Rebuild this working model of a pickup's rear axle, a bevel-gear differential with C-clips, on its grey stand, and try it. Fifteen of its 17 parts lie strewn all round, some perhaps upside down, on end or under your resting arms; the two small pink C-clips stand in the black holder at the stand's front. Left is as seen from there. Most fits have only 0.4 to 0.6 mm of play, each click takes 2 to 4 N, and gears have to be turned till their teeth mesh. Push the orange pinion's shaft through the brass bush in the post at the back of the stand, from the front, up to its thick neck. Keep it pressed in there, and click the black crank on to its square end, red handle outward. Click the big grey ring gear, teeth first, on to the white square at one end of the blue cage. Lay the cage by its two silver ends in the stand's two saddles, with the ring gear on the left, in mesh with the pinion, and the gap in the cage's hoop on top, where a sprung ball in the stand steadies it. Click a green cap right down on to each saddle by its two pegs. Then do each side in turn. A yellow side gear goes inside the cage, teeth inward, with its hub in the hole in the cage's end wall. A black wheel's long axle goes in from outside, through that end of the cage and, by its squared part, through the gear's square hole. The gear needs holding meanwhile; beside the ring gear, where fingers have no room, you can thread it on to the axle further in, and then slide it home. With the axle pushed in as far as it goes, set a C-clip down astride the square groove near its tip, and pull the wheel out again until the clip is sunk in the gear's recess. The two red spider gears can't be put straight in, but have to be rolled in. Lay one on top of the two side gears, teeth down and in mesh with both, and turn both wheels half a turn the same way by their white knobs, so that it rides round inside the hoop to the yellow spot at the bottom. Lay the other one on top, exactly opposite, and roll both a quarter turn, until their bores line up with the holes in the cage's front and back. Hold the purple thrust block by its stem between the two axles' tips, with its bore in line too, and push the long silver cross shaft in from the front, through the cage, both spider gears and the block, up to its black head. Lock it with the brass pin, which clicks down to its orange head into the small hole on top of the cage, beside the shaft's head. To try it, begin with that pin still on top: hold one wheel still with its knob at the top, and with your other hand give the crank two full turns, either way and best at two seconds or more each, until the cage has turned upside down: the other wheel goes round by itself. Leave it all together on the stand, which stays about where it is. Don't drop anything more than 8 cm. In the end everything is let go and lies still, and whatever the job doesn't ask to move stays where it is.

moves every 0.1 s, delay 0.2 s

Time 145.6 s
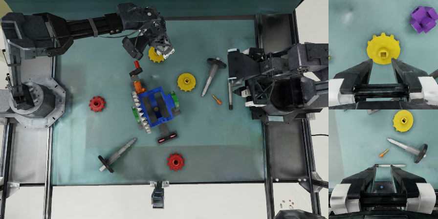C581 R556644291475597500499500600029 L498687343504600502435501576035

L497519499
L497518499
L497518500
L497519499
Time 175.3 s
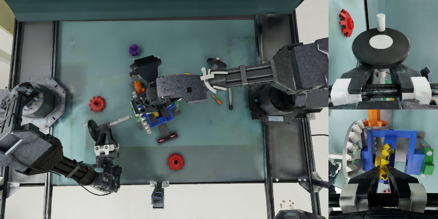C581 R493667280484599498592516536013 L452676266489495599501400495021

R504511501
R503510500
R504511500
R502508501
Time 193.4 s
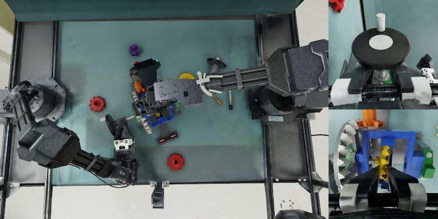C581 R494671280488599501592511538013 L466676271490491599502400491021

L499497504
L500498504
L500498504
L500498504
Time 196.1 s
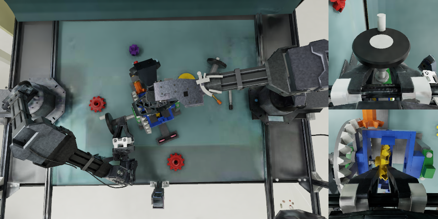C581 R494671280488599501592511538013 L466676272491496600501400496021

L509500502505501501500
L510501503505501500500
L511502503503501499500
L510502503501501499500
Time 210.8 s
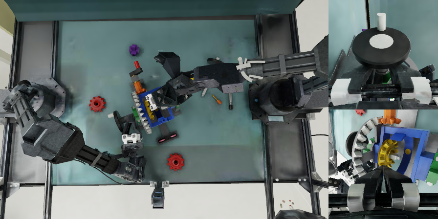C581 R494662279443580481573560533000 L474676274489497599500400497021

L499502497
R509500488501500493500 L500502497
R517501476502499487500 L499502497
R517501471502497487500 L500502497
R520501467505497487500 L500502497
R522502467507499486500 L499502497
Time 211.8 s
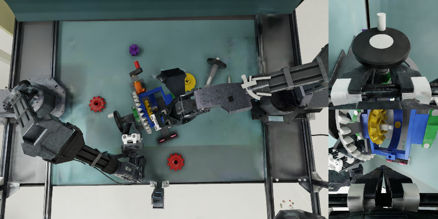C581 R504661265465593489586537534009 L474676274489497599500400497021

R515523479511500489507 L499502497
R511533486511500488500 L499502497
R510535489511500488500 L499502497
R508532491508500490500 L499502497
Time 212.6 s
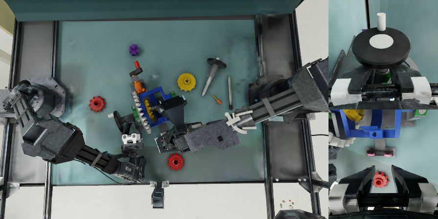C581 R511675255486599508593510536033 L474676274489497599500400497021

R504517497503499496500 L499502497
R504516498503499496500 L500502498
R504515497503499496500 L499502497
R504514497503500496500 L499502497
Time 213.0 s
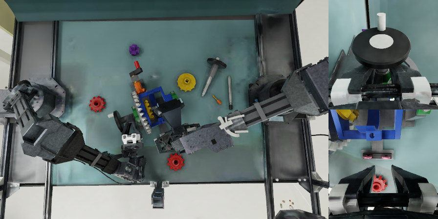C581 R511679255489599510593506537033 L474676274490497599499400497021

R504514498503500496500 L499502498
R504511498502499497500 L499502498
R504509498502499497500 L499502497
R504507499 L499501497
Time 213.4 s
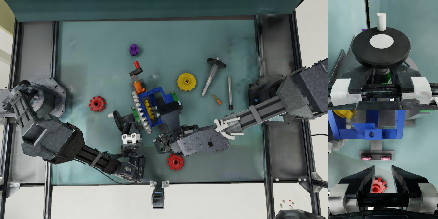C581 R511681255491599512593504537033 L474676275490497599499400497021

R504506498 L499501497
R504507498 L500501498
R503506499 L499501499
R503505499 L500501498
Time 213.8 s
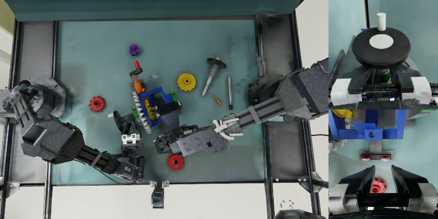C581 R511682255492599512593503537033 L474676275490497599499400497021

R502503499 L500501498
R502502500 L500501498
L499501498
L500501498
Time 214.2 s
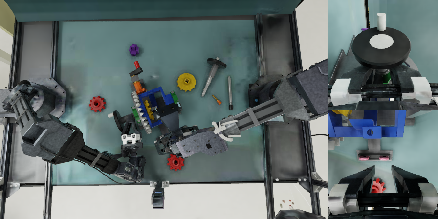C581 R512683254493599513593502537033 L474676275491496599499400496021

L500501498
R500503501 L500501498
R500507500 L500501498
R501508501 L500501498
R501509502 L499501498
R502510502 L500501498
R503510503499500499500 L499501498
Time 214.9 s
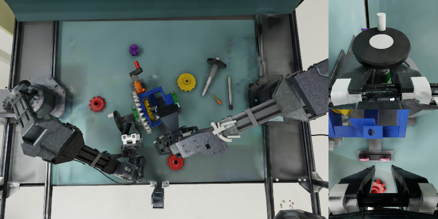C581 R512685254493599513593502538033 L474676275491496599499400496021

R502510502 L499501498
R502510503 L500501498
R502510503 L500501498
R502510504 L499501498
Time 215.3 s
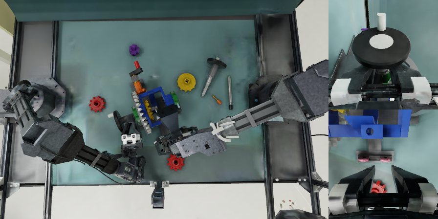C581 R512687254492599512593503538033 L474676275491496599499400496021

R502510504 L500501498
R502510505 L500501498
R502510505 L499501498
R501511506 L500501498
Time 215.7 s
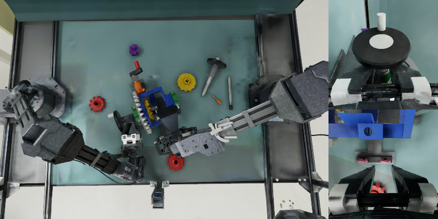C581 R512690254492599512592503538033 L474676275491496599499400496021

R501510505 L499501498
R501510506 L499501498
R502511506500501498500 L499501498
R501510506 L500501498
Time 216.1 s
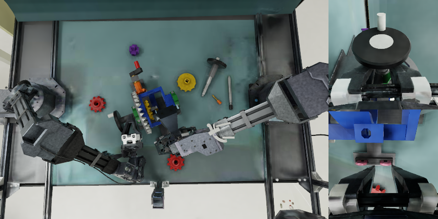C581 R512693254493599512592503538033 L474676275491496599499400496021

R501506505 L499501498
R502504504 L499501498
R502503504 L499501498
R501502504 L500501498
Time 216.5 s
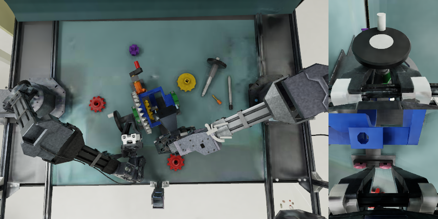C581 R512694254493599512593502538033 L474676275491496599499400496021

R502503505 L499501498
R502502504 L499501498
R501501502 L499501498
L499501498
hold
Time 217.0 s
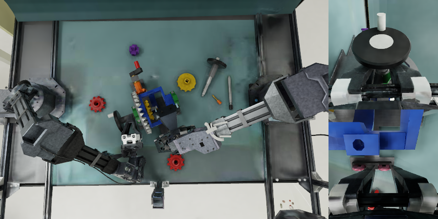C581 R512695255494599512593501537033 L474676275491496600499400496021

R501500500499500500478 L499501498
R501501500500500500478 L500501498
R500499500500500500488 L499501498
R499499500500500501491 L500501498
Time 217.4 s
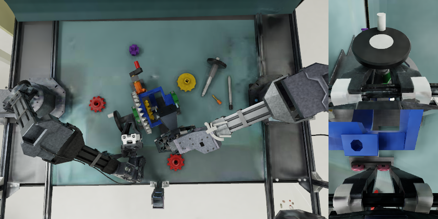C581 R512695255494599511593501537021 L474676275491496600499400496021

R499499500500500501491 L500501498
R500499500500500500491 L499501498
L499501498
L500501498
L499501498
L500501498
L500501498
L499501498
L499501498
L499501498
R500479500 L500501498
R500459500500502500490 L499501498
R498439502500504501490 L499501498
R495431501500506502490 L499501498
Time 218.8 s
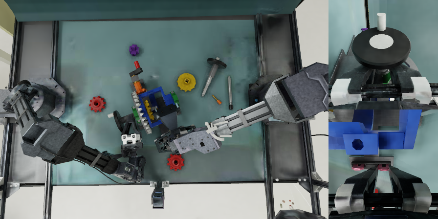C581 R513691256496599512593499537021 L474676275491496600499400496021

R492435504500511503490 L499501498
R491440507500515503490 L499501498
R489450510500519503490
R488457513500521503490 L499501498
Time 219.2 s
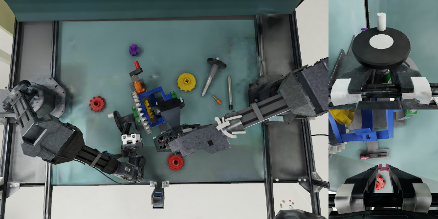C581 R512668257497599514597499523021 L474676275491496600499400496021

R488469513500522503490 L499501498
R488479514500523502490 L499501498
R487489513500523502490 L499501498
R487496513500522501490 L499501498
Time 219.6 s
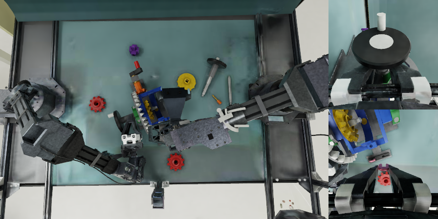C581 R508658262499599515600502495021 L474676275491496600499400496021

R487499512499522501490
R488499512499522501490 L499501498
R487500513500523501490 L499501498
R487500513500522500490 L499501498
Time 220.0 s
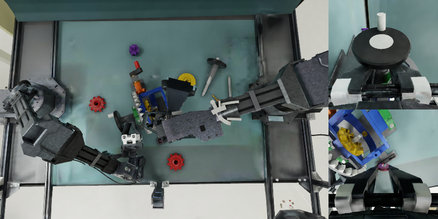C581 R506658266502599514596502471021 L474676275491496600499400496021

R488501513500522500490 L500501498
R488500513500523501490 L499502498
R488499513499523501490 L499501498
R488500513499522500490 L499501498
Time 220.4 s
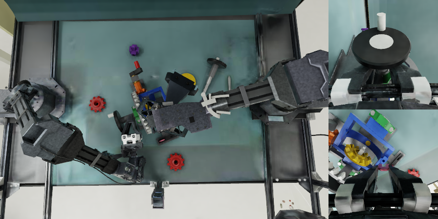C581 R502658271506599513583503445021 L474676275491496600499400496021

R487500514499522500490 L499501498
R488500513500522500490 L499501498
R488501513500522501490 L499501498
R488500512500522501490 L499501498
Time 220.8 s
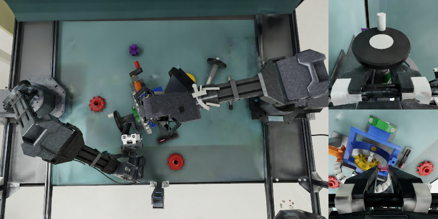C581 R499658276509599511565503424021 L474676275491496600499400496021

R489504512499521500490 L499501498
R489507512499520500490
R492513507499513501490 L499501498
R495517504500506500490 L499501498
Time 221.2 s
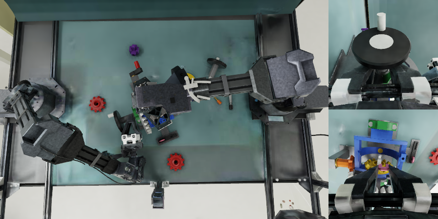C581 R496660281511599508540503409021 L474676275491496600499400496021

R498517500 L499501498
R500516499 L499501498
R500514499 L499502498
R500513499 L499501498
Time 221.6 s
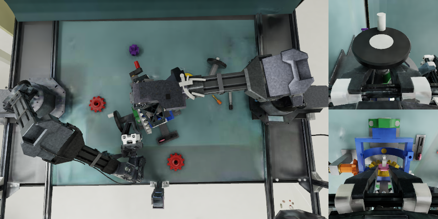C581 R495664282511599508538503407021 L474676275491496600499400496021

R500512499 L499501498
R500512499 L499501498
R500512499 L499501498
R500509499 L499501498
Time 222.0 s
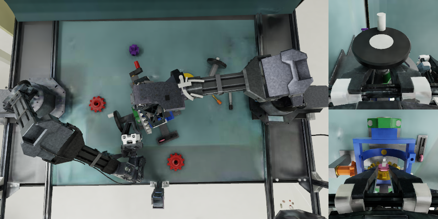C581 R495667282511599508538503407021 L474676275491496600499400496021

R500506499 L499501498
R500504499 L499501498
R501503499 L499501498
R500503499 L499501498
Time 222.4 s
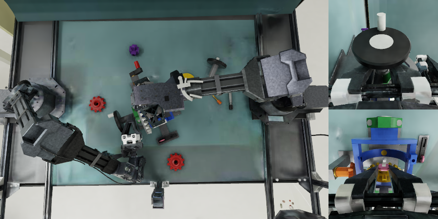C581 R495668282511599508537503407021 L474676275491496600499400496021

R500504499 L499501498
R501502499 L499501498
L500501498
L499501498
L499501498
L499501498
L499501498499500500514
L499501498
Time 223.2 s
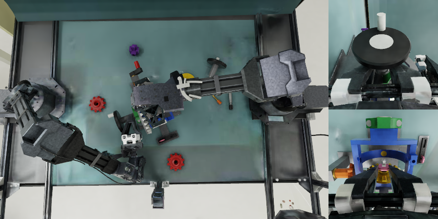C581 R495669282511599508537503407021 L474676275491496600499400496021

L499501498499500500496
L498500498500500500491
L499499498500499500492
L498500499
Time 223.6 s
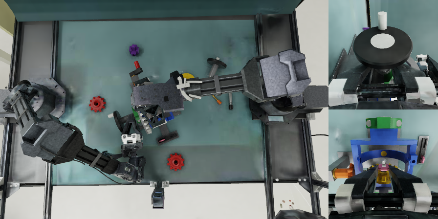C581 R495669282511599508537503407021 L474677274492497600499400497025

hold
hold
hold
hold
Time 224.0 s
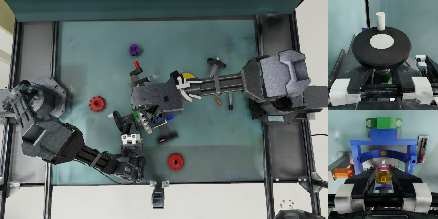C581 R495669282511599507537503407021 L474676274491497600499400497023

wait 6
R499501500
R500503500499500500490
R500504500
R500504501498499500490
R500504501
R500504502
R499505502
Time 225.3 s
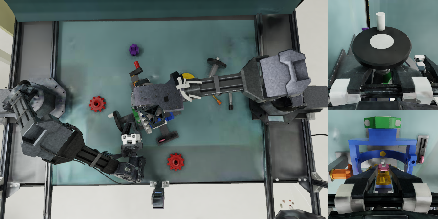C581 R495670281511599506538501407021 L474676274491497600499400497023

R499505503
R499504502
R500505502
R500505503
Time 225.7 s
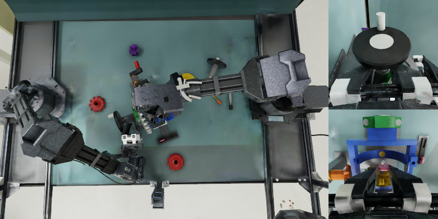C581 R495672281511599506538501407021 L474676274491497600499400497023

R500503503
R499502502
R500502503
R500502502
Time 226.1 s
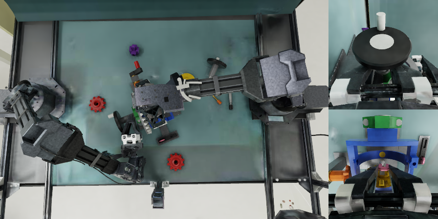C581 R495672281511599506538501408021 L474676274491497600499400497023

R500502503
R499502502
R500501502
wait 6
R500498501
R500495502
R499496502
R499497503
R499498503
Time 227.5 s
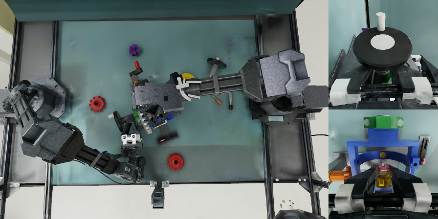C581 R495672281511599506538501408021 L474676274491497600499400497023

R499499503
R499501503
R498501503
R499501503
R499501503
R499501502
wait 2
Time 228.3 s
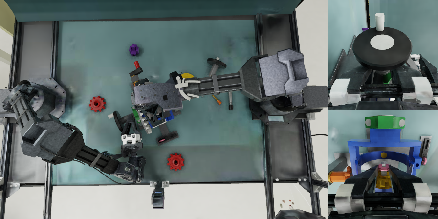C581 R494673282511599506538501407021 L474676274491497600499400497023

hold
R500501500
R500502500
R500504500
R500505499
R499505499
R500506499
R500505499
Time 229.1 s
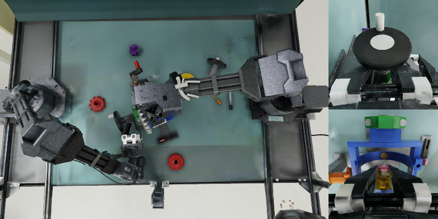C581 R494674282511599506538501408021 L474676274491497600499400497023

R499503499
R500502500
hold
hold
